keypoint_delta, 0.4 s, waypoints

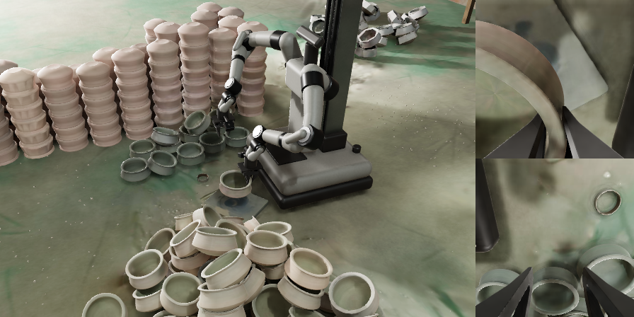R -70 1097 1817, -1 100 0, -94 -1 -34, 44. L 51 1205 1576, -5 100 0, 94 4 34, 13. Camera 1334, 0 56 83, 100 0 0

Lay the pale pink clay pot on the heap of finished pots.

R500500500504500502496500499 L536405412510493442536495452
